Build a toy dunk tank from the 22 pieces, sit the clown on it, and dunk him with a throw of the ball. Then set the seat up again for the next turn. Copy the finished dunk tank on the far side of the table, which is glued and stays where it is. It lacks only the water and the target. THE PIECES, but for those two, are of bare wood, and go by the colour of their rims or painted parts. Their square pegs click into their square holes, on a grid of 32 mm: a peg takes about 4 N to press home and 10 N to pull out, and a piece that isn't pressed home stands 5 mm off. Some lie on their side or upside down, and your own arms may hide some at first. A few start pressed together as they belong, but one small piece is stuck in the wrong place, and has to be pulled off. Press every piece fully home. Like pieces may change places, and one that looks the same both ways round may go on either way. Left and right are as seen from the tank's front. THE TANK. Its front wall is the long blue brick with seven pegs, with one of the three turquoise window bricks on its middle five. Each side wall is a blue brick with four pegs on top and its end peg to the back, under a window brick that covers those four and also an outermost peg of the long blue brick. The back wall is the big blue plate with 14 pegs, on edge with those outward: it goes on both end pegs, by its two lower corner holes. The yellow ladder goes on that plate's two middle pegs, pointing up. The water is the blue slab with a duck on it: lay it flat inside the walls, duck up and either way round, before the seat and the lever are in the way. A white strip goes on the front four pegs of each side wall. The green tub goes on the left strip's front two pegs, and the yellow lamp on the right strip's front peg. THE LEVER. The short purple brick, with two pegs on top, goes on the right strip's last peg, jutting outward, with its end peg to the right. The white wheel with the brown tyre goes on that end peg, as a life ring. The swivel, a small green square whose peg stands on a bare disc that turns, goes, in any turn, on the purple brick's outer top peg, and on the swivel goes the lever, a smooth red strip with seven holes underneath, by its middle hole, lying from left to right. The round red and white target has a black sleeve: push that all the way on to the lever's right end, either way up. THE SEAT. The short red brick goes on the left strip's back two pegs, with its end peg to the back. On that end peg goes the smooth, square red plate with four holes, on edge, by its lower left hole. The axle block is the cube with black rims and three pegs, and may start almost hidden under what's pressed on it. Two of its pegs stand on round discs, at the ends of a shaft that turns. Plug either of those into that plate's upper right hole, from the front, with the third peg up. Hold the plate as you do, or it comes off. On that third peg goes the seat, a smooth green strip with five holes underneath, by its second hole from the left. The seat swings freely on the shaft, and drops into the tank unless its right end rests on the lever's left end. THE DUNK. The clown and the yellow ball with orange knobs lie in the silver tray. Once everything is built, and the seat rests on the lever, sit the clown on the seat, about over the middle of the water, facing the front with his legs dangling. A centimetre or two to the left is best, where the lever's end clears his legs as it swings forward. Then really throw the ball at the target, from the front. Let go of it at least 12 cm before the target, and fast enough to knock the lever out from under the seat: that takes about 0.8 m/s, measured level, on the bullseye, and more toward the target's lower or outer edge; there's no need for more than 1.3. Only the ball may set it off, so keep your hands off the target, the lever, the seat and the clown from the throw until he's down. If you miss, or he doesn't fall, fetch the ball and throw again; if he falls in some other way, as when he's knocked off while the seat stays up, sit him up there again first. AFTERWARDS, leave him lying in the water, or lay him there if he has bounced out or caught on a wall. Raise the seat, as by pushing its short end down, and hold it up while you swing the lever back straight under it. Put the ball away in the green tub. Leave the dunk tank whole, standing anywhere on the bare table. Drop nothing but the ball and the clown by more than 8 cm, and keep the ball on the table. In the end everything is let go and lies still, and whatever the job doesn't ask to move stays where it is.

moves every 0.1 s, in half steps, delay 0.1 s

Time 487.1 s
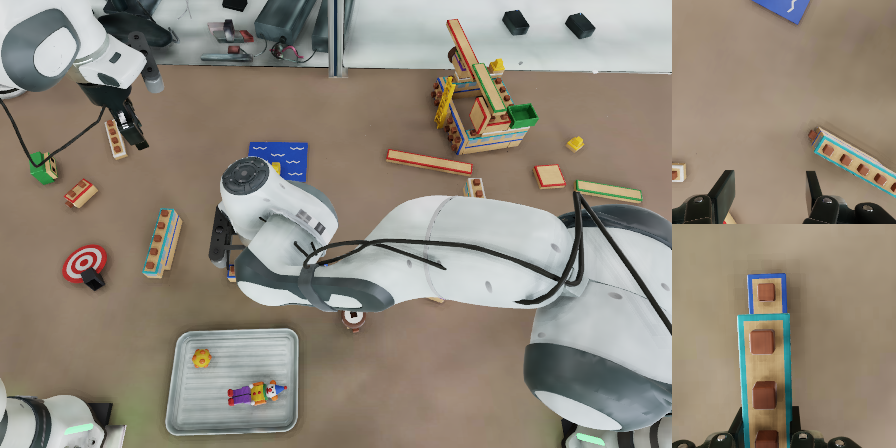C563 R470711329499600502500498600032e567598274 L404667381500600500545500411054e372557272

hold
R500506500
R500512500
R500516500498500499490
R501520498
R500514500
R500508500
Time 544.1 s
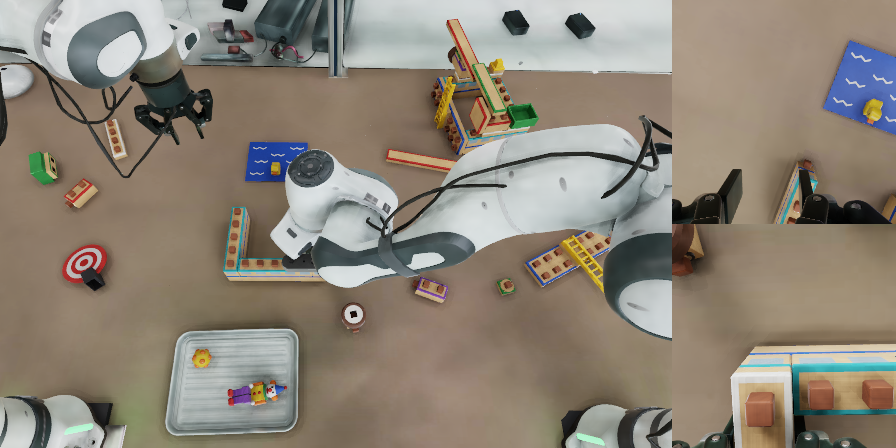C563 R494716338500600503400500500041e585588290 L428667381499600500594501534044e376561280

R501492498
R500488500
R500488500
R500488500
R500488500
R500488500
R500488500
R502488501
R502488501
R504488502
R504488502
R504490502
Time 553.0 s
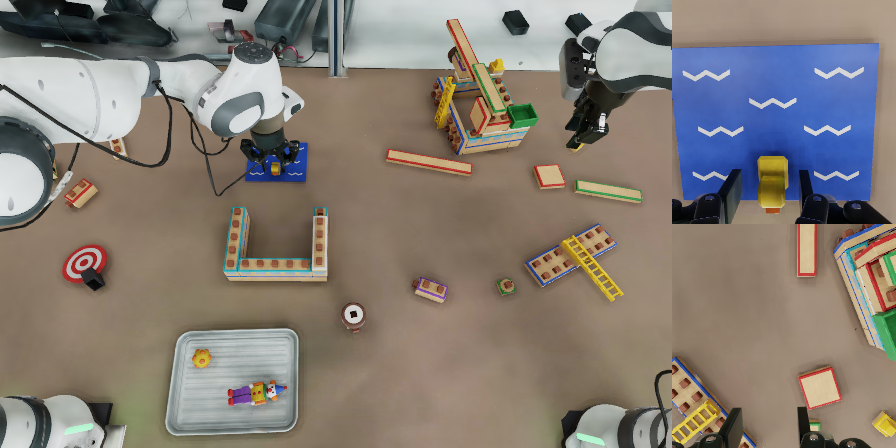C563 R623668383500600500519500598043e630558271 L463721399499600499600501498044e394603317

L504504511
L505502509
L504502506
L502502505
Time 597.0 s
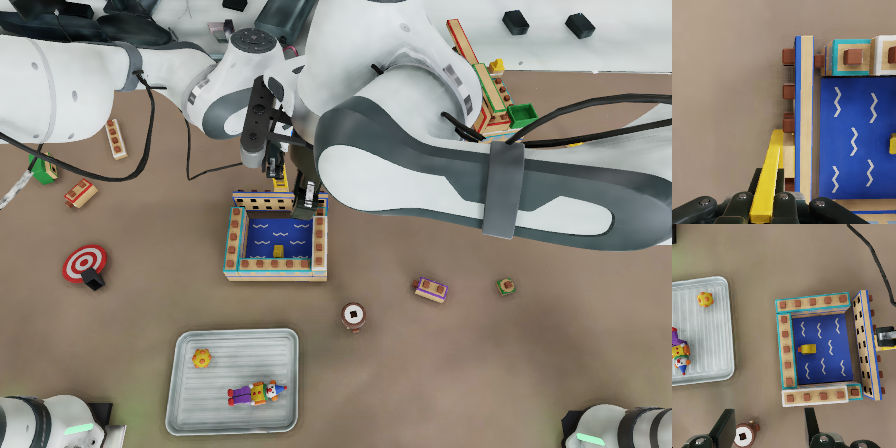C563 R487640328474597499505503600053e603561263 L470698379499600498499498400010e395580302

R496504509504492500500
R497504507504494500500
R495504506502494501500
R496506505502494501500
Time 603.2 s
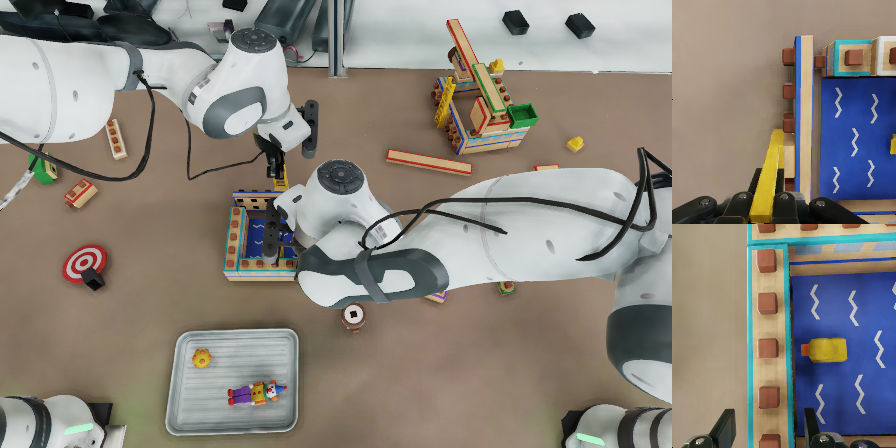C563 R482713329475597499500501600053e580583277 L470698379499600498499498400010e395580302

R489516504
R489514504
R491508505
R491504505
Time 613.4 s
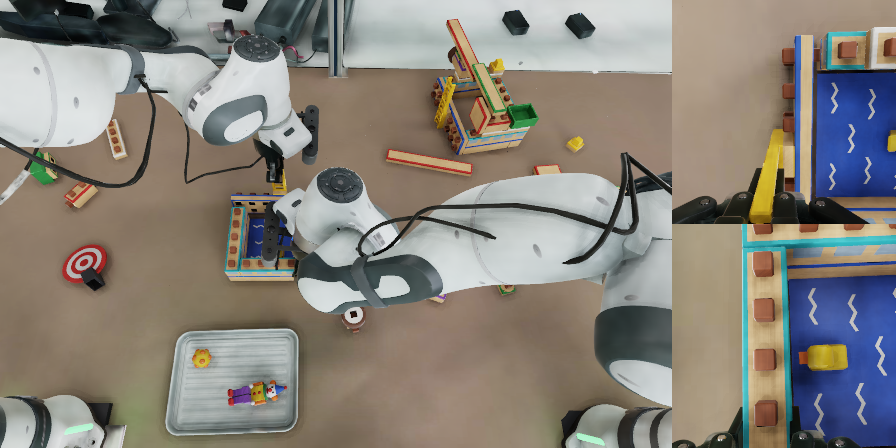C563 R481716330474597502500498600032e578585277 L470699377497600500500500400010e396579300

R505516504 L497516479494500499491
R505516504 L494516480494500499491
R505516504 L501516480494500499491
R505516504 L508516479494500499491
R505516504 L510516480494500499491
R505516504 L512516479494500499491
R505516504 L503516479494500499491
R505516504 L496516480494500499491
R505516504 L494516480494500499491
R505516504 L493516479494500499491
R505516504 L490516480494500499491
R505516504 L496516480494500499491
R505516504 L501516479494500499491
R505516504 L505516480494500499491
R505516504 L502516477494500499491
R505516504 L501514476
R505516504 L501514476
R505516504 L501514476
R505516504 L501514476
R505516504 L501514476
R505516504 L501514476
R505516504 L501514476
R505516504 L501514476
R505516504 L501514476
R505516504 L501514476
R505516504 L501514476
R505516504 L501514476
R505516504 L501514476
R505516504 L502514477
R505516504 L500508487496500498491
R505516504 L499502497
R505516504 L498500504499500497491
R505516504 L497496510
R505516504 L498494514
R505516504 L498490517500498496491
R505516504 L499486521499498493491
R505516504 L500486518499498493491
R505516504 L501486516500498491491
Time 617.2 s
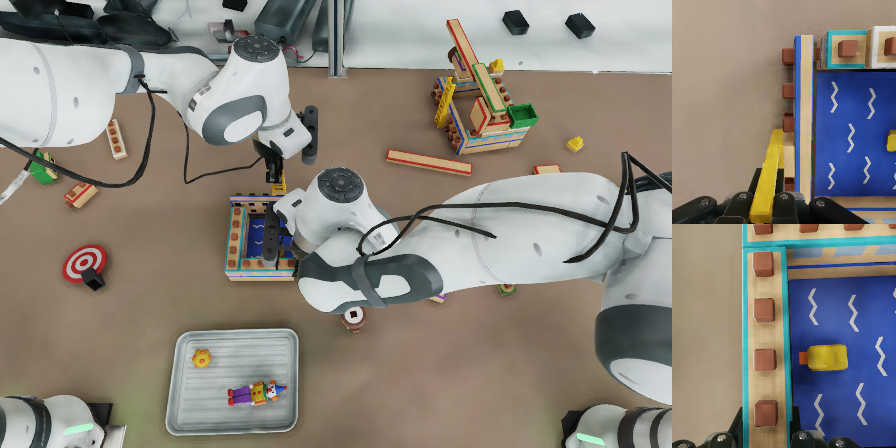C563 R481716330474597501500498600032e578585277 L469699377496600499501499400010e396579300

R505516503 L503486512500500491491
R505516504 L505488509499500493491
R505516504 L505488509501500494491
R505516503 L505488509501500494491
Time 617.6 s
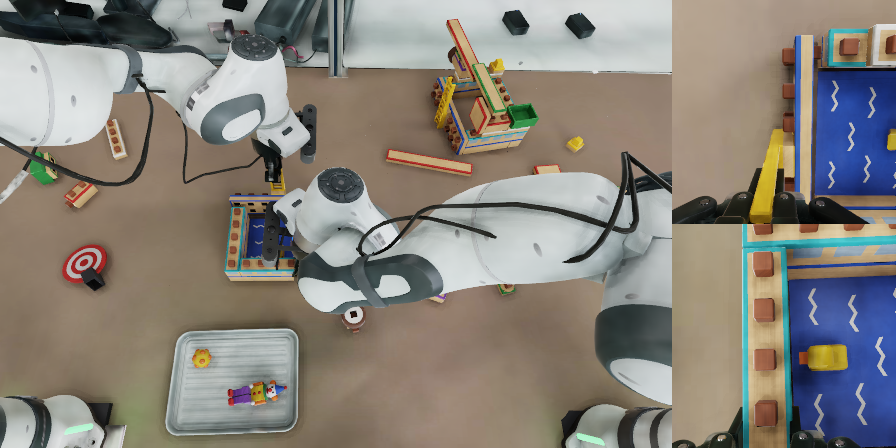C563 R481716330474597502500498600032e578585277 L469699377497600499502499400010e395579301

R505516503 L505488509501500494491
R505516503 L505488509501500494491
R505516503 L505488509501500494491
R505516503 L505488509501500494491
R505516503 L505488507501500494491
R505516503 L504490506
R505516503 L502494505
R505516503 L502496505
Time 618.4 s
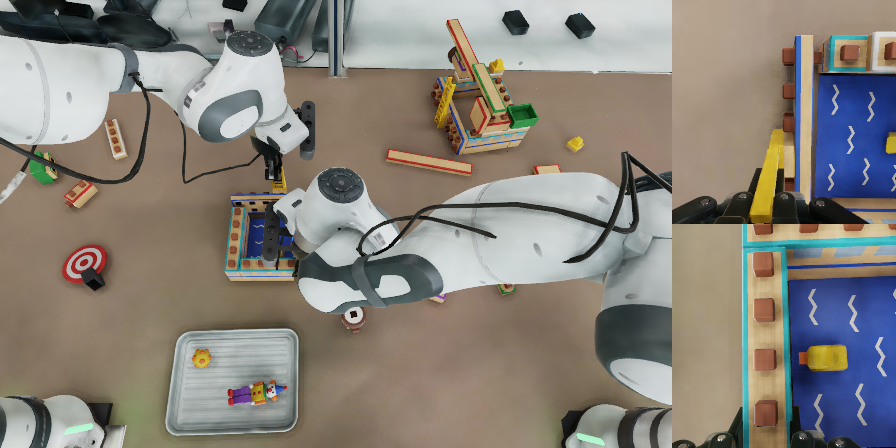C563 R481716330474597502500498600032e578585277 L469698378499600498503498400010e394579301

R505516503 L502498505
R505516503 L500498504
R505516503 L499498506
R505516503 L499498506
R505516503 L499498506
R505516503 L499498506
R505516503 L499498506
R505516503 L499498506
R505516503 L498500504
R505516503
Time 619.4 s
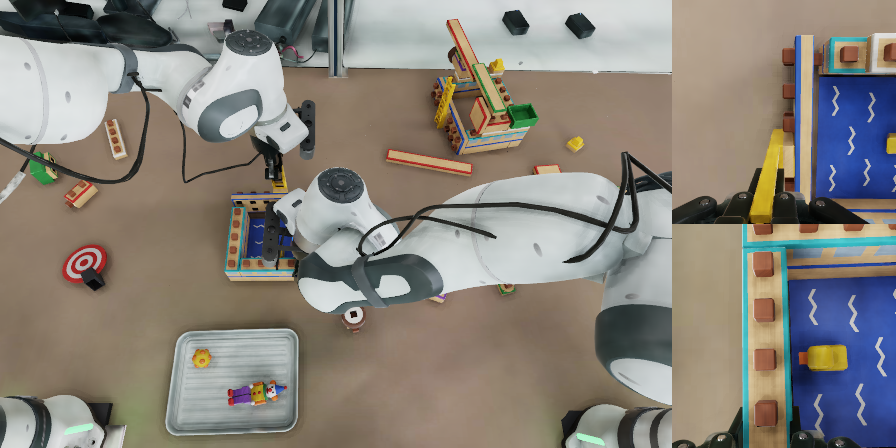C563 R481716330474597502500498600032e578585277 L470698378500600499502499400010e394579301

R505516503
R505516503
R505516504 L500506500
R505516504 L500510500
R506516505 L500514500
R506516505 L500518500
R506516505 L499516502
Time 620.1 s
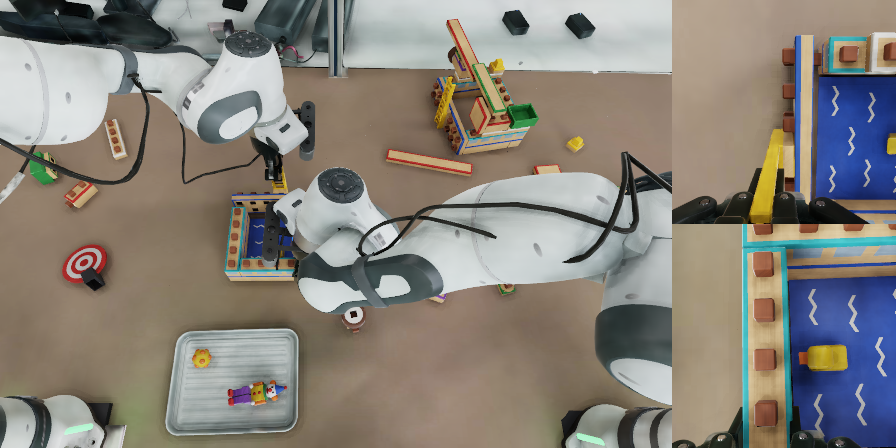C563 R481716330474597502500498600032e578585277 L470698378500600499502499400010e394579301

R506516505 L501512503
R506516505 L500510504
R506516505 L500510504
R506516505 L499510502
R506516505 L501510498
R506516505 L500508496
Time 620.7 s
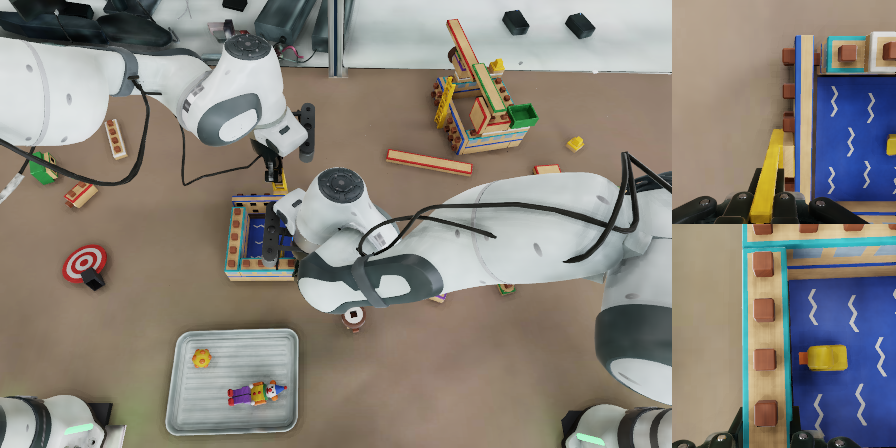C563 R481716330474597502500498600032e578585277 L470699377500600499501499400010e394579301

R506516505 L499508493
R506516505 L498510486498500504491
R506516505 L498510477496500505491
R506516505 L495510478496500505491
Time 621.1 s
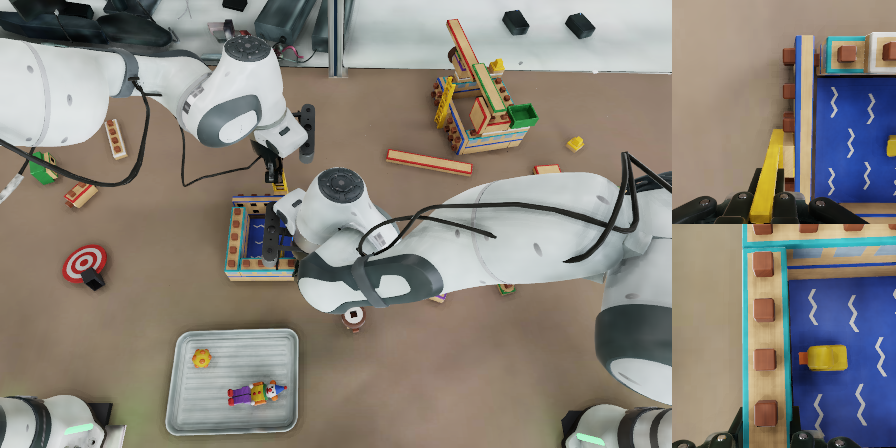C563 R481716330474597502500498600032e578585277 L470699377501600499501499400010e394579301

R506516505 L491510478496500505491
R506516505 L497510479496500505491
R506516505 L504510478496500505491
R506516505 L506510478496500505491
R506516505 L509510478496500505491
R506516505 L500510478496500505491
R506516505 L493510479496500505491
R506516505 L493510479496500505491
R506516505 L490510480496500505491
R506516505 L486510478496500505491
R506516505 L493510479496500505491
R506516505 L500510478496500505491
R506516505 L501508479496500505491
R506516505 L501508476
R506516505 L499508475498500504491
R506516505 L499508475
R506516505 L499508475
R506516505 L499508475
R506516505 L499508475
R506516505 L499508475
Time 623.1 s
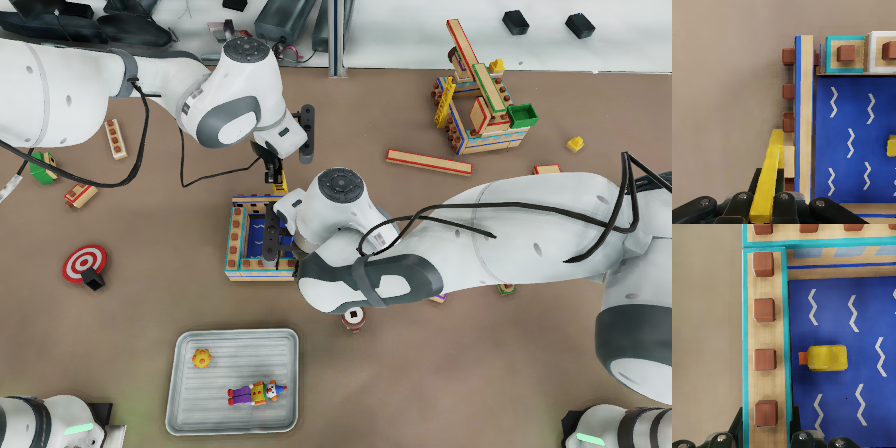C563 R481716330474596502500498600032e578585277 L470699377501600499501499400010e394578300

R506516505 L498508477
R506516505 L498508477
R506516505 L498508477
R506516505 L498508477
R506516505 L498508477496500505491
R506516505 L498508477496500505491
R506516505 L498508477496500505491
R506516505 L498508477496498505491
R506516505 L499504488496500503491
R506516505 L499500497
R506516505 L497498505499500502491
R506516505 L497494512
R506516505 L498494514
R506516505 L498490519
R506516505 L498486523
R506516505 L497486521
R506516505 L498486517
R506516505 L498488514
R506516505 L499488511
R506516505 L499488511
R506516505 L499488511
R506516505 L499488511
R506516505 L499488511
R506516505 L499488511
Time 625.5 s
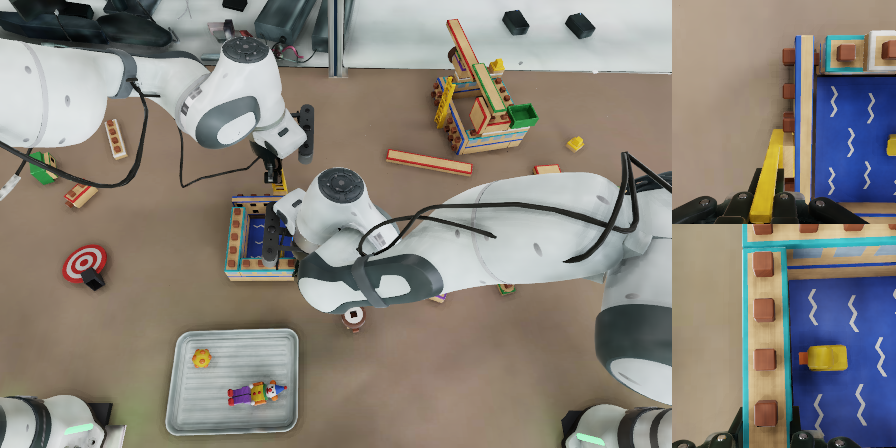C563 R481716330474596502500498600032e578585277 L469699377501600500501500400010e394578300

R506516505 L499490511
R506516505 L502494510
R506516505 L502498510
R506516505 L503500508
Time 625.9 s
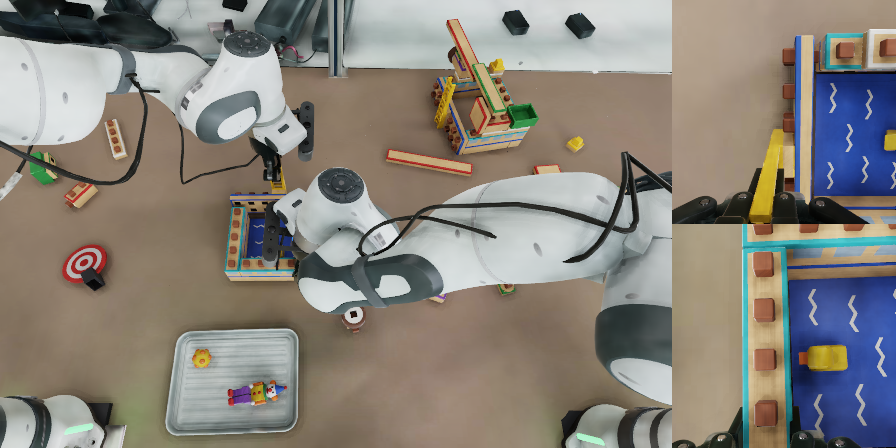C563 R481716330474596502500498600032e578585277 L469698377500600499501499400010e394578300

R506516505 L502502510
R506516505 L503502508
R506516505 L503502508
R506516505 L505502509
R506516505 L505502509
R506516505 L505502509
R506516505 L503502508
R506516505 L503502508
R506516505 L504502506
R506516505 L504504506
R506516505 L504504506
R506516505 L504504506
R506516505 L505506504
R506516505 L505510503
R506516505 L505510503
R506516505 L505510503
R506516505 L505510503
R506516505 L505510503
R506516505 L505510503
R506516505 L505510504
R506516505 L505508504
R506516505 L503506504
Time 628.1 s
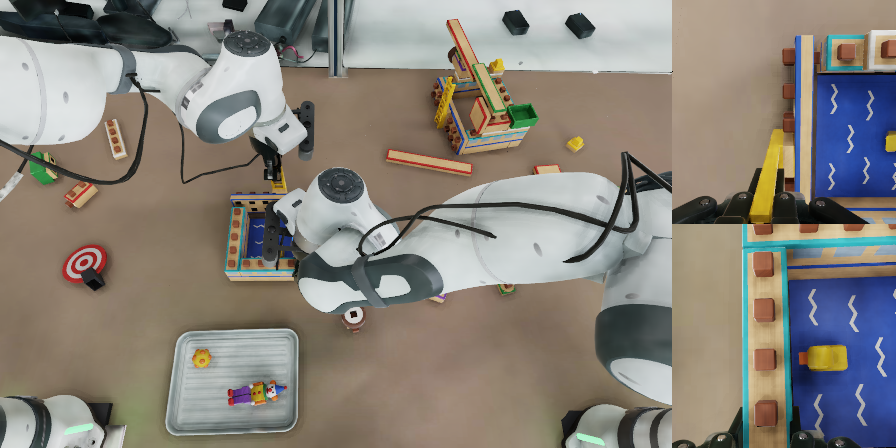C563 R481716330474596502500498600032e578585277 L469698378500600499501499400010e394578300

R506516505 L502502505
R506516505 L502502505
R506516505 L502500505
R506516505 L502500505
R506516505 L502500505
R506516505 L502500505
R506516505 L502500505
R506516505 L500500504
R506516505 L500502504
R506516505
R506516505
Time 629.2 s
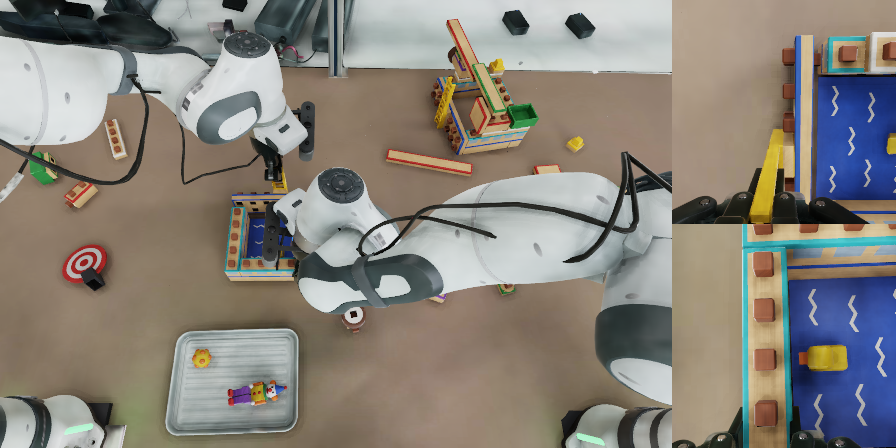C563 R481716330474596502500498600032e578585277 L470698378501600499501499400010e394579301

R506516505 L501504503
R506516505 L500508504
R506516505 L500512504
R507516503 L498514504
R507516503 L498510504
R507516503 L497506505
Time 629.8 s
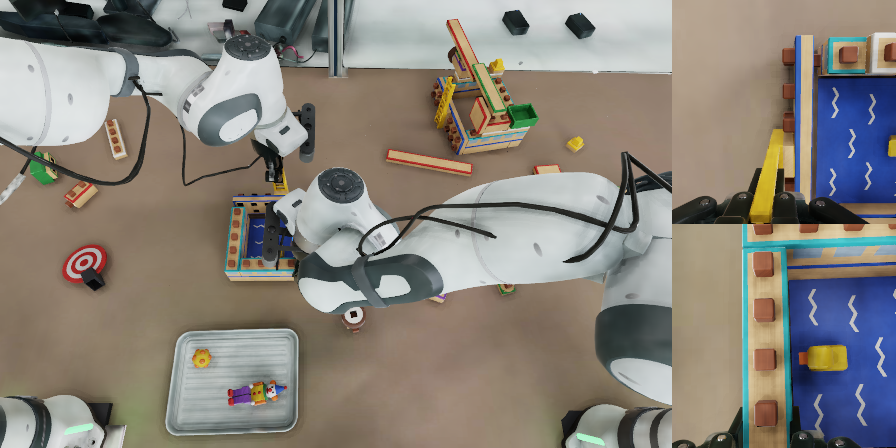C563 R481716330474596502500498600032e578585277 L470700378501600499501499400010e394579301

R507516503 L497502505
R506516505 L497500505
R507516503 L496500503
R507516503 L496500498
R506516505 L497500496
R507516503 L497500492
R507516503 L496502485498500504491
R507516503 L495504478496498505490
R507516503 L491504478
R507516503 L488504479
R507516503 L494504480
R507516503 L501504480
R506516505 L503504479
R506516505 L505504480
R506516505 L497504479
R507516503 L490504480
R506516505 L488504479
R507516503 L485504480
R507516503 L484504479
R507516503 L490504480
R506516505 L494504480
R506516505 L499504479
R507516503 L496504476498498504491
R507516503 L494502475
R507516503 L494504475
R507516503 L494504475
R507516503 L494504475
R507516503 L494504475
R507516503 L494504475
R506516505 L494502475
R507516503 L494502475
R507516503 L493502477
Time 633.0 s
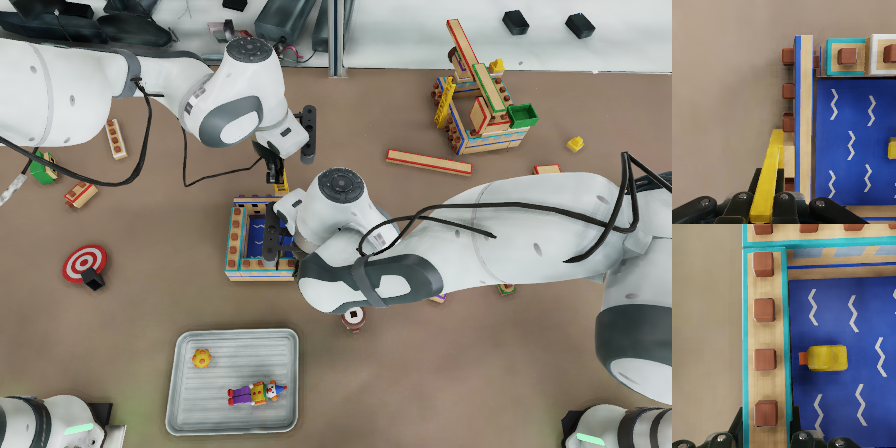C563 R481716330474596502500498600032e578585277 L470700377501600499501499400010e394579301

R507516503 L493502477
R506516505 L493502477
R507516503 L493502477
R507516503 L493502477
R507516503 L493502477
R506516505 L493502477
R506516505 L493502477
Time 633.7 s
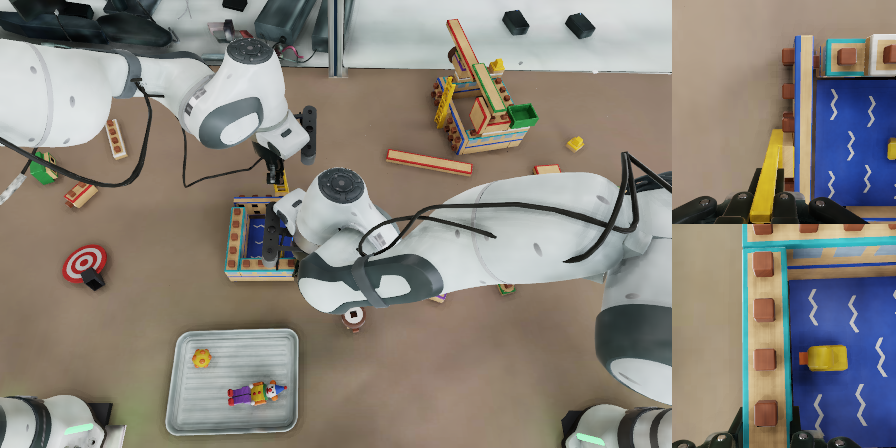C563 R481716330474596502500498600032e578585277 L470700377501600499501499400010e394579301

R506516505 L493502479
R506516505 L493502479
R506516505 L493502479
R506516505 L494498490499500502491
R506516505 L496496500
R506516505 L496494509
R506516505 L498492514
R506516505 L497492516
R506516505 L496486522
R506516505 L494482526
R506516505 L494482522
R506516505 L495482520
R506516505 L497484516
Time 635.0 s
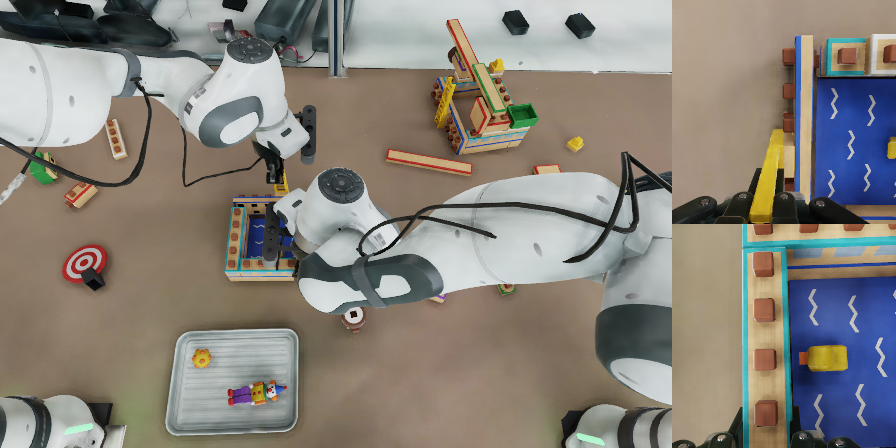C563 R481716330474596502500498600032e578585277 L470700377500600499501499400010e394579301

R506516505 L496484513
R506516505 L496484513
R506516505 L496484513
R506516505 L496484513
R506516505 L496484513
R506516505 L496484513
R506516505 L498486514
R506516505 L500490513
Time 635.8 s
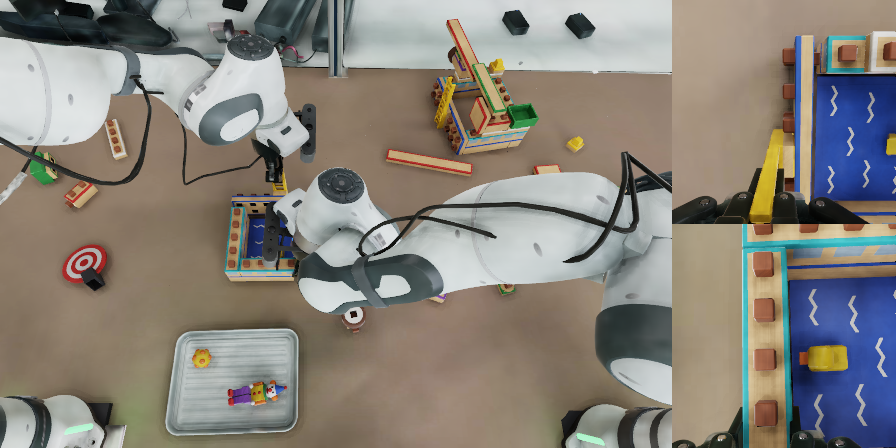C563 R481716330474596502500498600032e578585277 L470699377499600499502499400010e394579301

R506516505 L504494511
R506516505 L504496511
R506516505 L504498511
R506516505 L506498512
R506516505 L506498512
R506516505 L506498512
R506516505 L506496512
R506516505 L506498512
R506516505 L505498509
R506516505 L505498509
R506516505 L505498509
R506516505 L505498509
R506516505 L505500509
R506516505 L505500509
R506516505 L503500508
R506516505 L504500506
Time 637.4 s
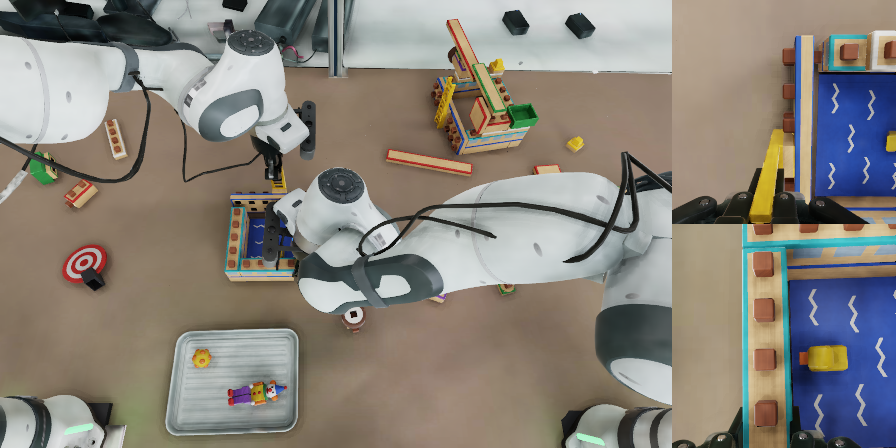C563 R481716330474596502500498600032e578585277 L469698378499600498502498400010e394579301

R506516505 L504500506
R506516505 L504500506
R506516505 L504500506
R506516505 L504502506
R506516505 L503504504504502497491
R506516505 L504504502
R506516505 L502506501
R506516505 L500506500
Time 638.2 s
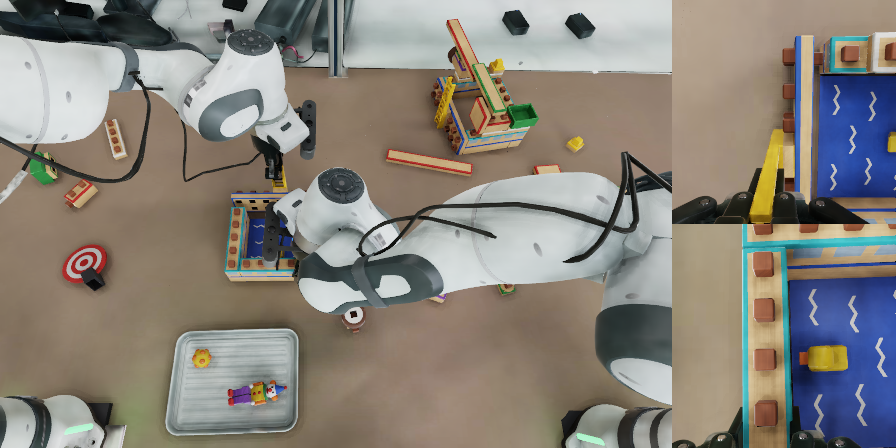C563 R481716330474596502500498600032e578585277 L470698378499600499501499400010e394579301

R506516505 L500506500
R506516505 L500506500
R506516505 L500506500
R506516505 L500506500
R506516505 L500506500
R506516505 L498506499
R506516505 L497506496
R506516505 L496506498
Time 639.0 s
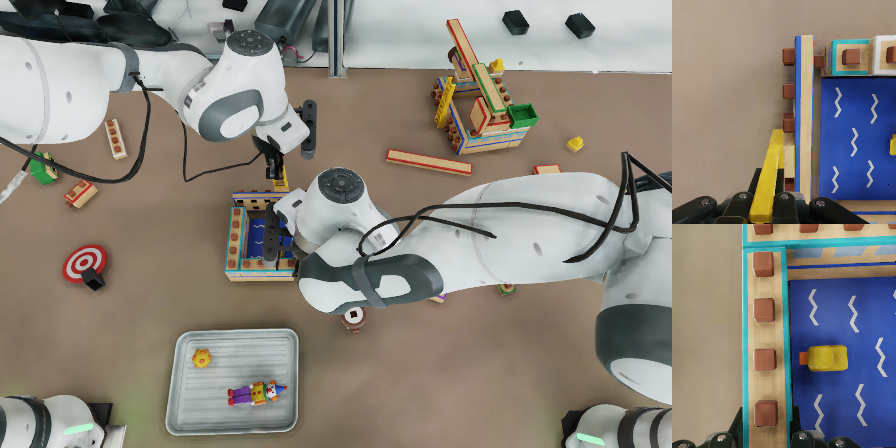C563 R481716330474596502500498600032e578585277 L470698379500600500501500400010e394579301

R506516505 L496502498
R506516505 L496500500
R506516505 L496500500
R506516505 L496500500
R506516505 L494500499
R506516505 L494500499
R506516505 L494500499
R506516505 L494500499
R506516505 L494500499
R506516505 L494498499
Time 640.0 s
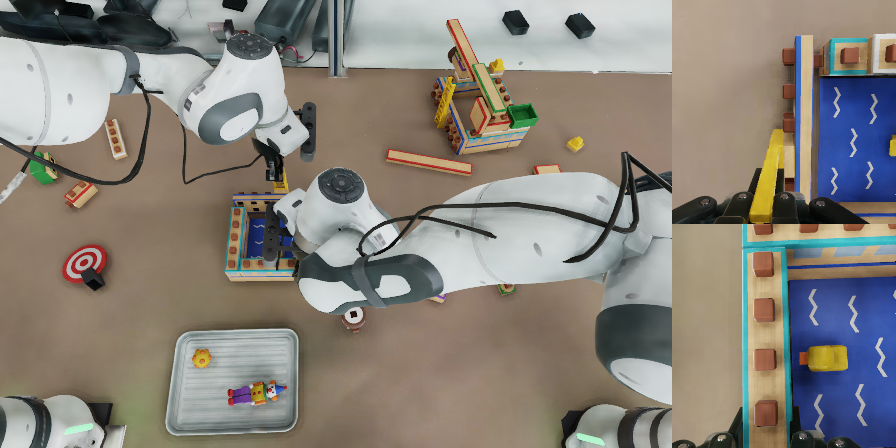C563 R481716330474596502500498600032e578585277 L470699378500600500501500400010e394579301

R506516505 L496496500
R506516505 L496496500
R506516505 L497496501
R506516505 L498496499
R506516505 L498496499
R506516505 L498496499
R506516505 L498496499
R506516505 L498496499
R506516505 L498496499
R506516505
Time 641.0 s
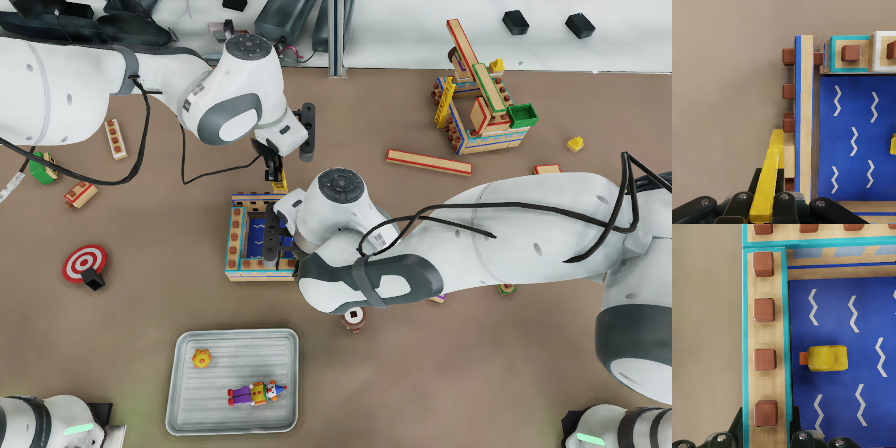C563 R481716330474596502500498600032e578585277 L470699378500600500501500400010e394579301

R506516505
R506516505
R506516505
R506516505
R506516505 L499504502
R507516503 L501508503
R507516503 L501510503
R507516503 L503514504
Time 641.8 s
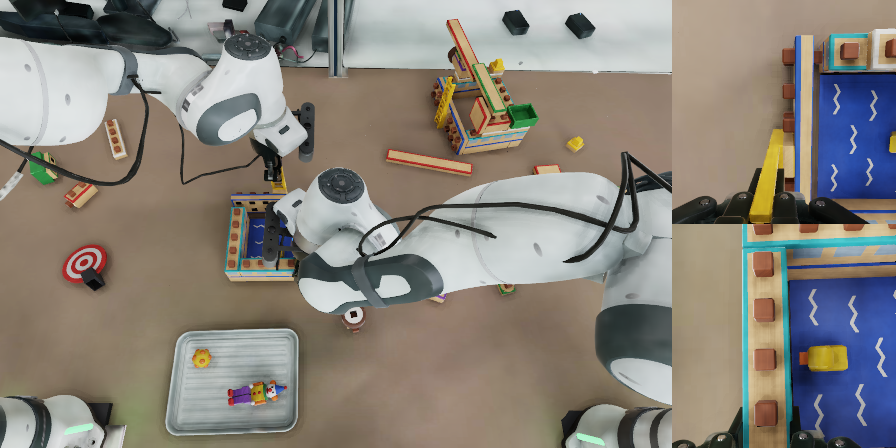C563 R481716330474596502500498600032e578585277 L469699378500600500501500400010e394579301

R507516503 L505512504
R507516503 L506510505
R507516503 L506510505
R507516503 L506510505
R507516503 L508510502
R507516503 L507508499
R507516503 L507508495
R507516503 L508508493
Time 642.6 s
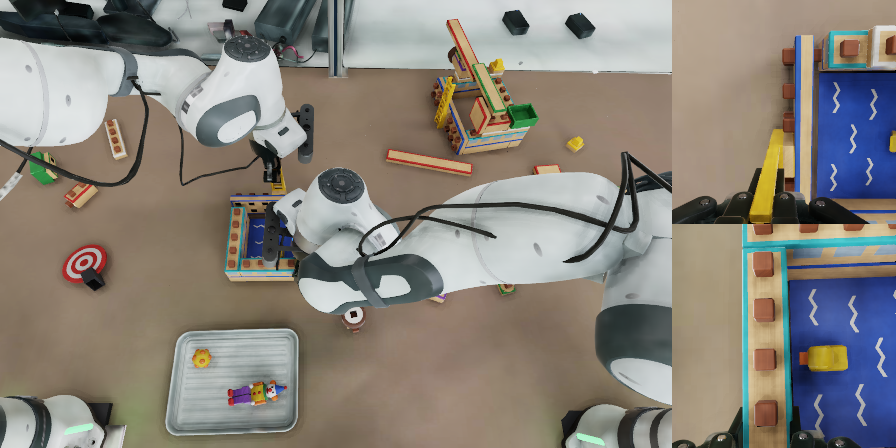C563 R481716330474596502500498600032e578585277 L469699378500600500501500400010e394579301

R507516503 L506508487498500499491
R507516503 L507508481494500499491
R507516503 L502506481493500501490
R507516503 L498506481
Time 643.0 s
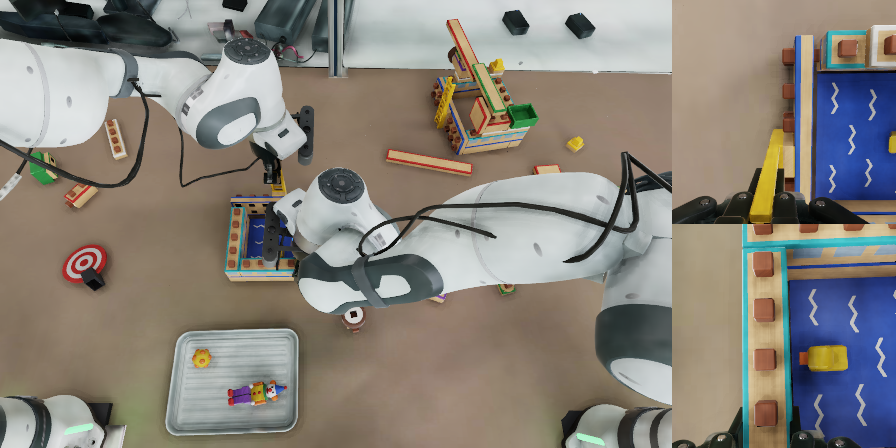C563 R481716330474596502500498600032e578585277 L469700377500600500501500400010e394579301

R507516503 L504506482493500501491
R507516503 L510506483
R507516503 L515506483
R507516503 L517506484
R507516503 L509506482
R507516503 L502506483
R507516503 L500506482
R507516503 L497506483
R507516503 L495506482
R507516503 L500506482
R507516503 L506506483
R507516503 L510506483
R507516503 L508504479496500500491
R507516503 L506504478
R507516503 L506504478
R507516503 L506504478
R507516503 L506504478
R507516503 L506504478
R507516503 L506504478
R507516503 L506504478
R507516503 L506504478
R507516503 L505504480
R507516503 L505504480
R507516503 L505504480
R507516503 L505504480
R507516503 L505504480
R507516503 L505504480
R507516503 L503500493498500499491
R507516503 L504498502
R507516503 L502496510
R507516503 L501494516
R507516503 L502494519
R507516503 L505488522
R507516503 L508484526
R507516503 L507484523
R507516503 L507486521
R507516503 L507488517
R507516503 L506490514
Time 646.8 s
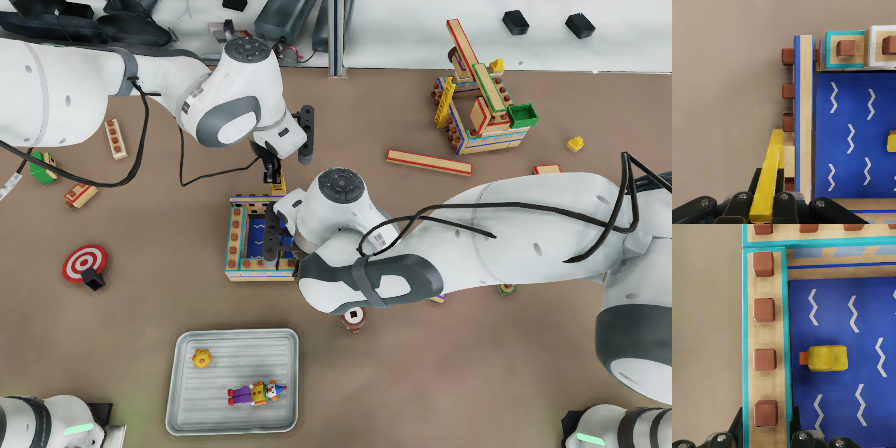C563 R481716330474596502500498600032e578585277 L469699377499600499501499400010e394578300

R507516503 L506490514
R507516503 L506490514
R507516503 L506490514
R507516503 L506490514
R507516503 L506490514
R507516503 L506492514
R507516503 L505498513
R507516503 L503502512
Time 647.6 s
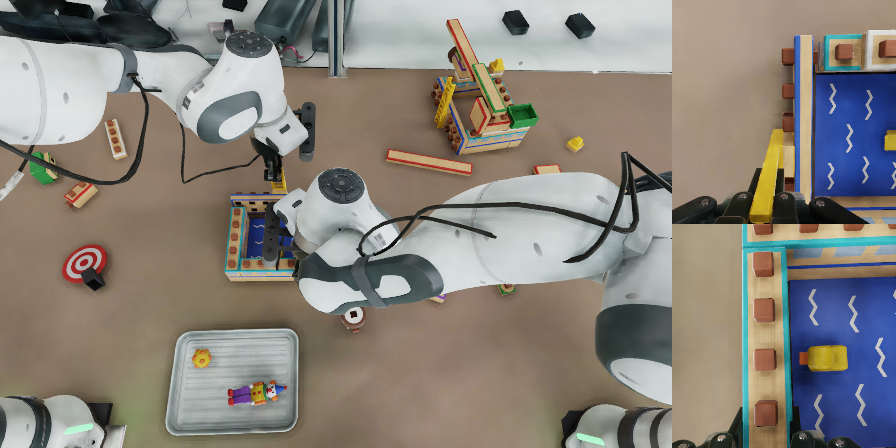C563 R481716330474596502500498600032e578585277 L470697377499600499500499400010e394578300

R507516503 L501506512
R507516503 L501508512
R507516503 L501508512
R507516503 L501508512
R507516503 L501508512
R507516503 L501508512
R507516503 L501508512
R507516503 L501508512
R507516503 L503508508
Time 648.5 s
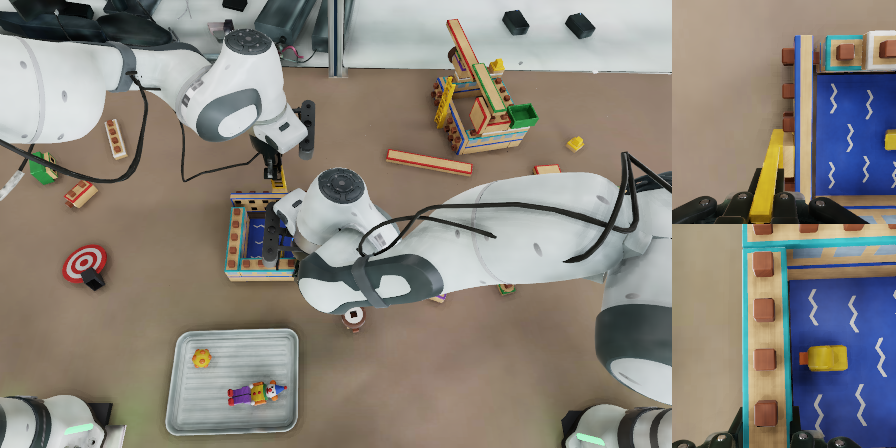C563 R481716330474596502500498600032e578585277 L469697378500600499500499400010e394579301

R507516503 L504508506
R507516503 L505506504
R507516503 L503502504
R507516503
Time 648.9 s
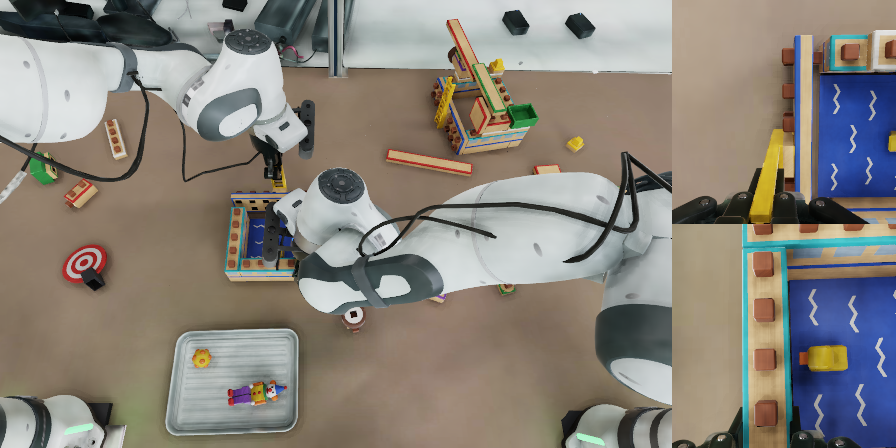C563 R481716330474596502500498600032e578585277 L469698379500600498501498400010e394579301

R507516503
R507516503
R507516503
R507516503 L503506499
R507516503 L503510499
R506516505 L503514499
R506516505 L502518496
R506516505 L501514498
R506516505 L501510498
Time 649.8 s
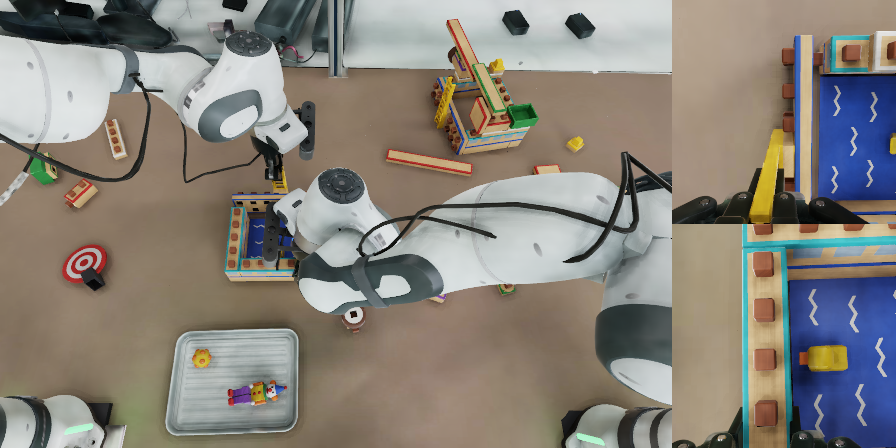C563 R481716330474596502500498600032e578585277 L470699379500600498501498400010e394580302

R506516505 L500506500
R506516505
R506516505 L499502497
R506516505 L499502493
R506516505 L500502491
R506516505 L500502487
R506516505 L499504479501500503491
R506516505 L498506472498500504491
R506516505 L493506472
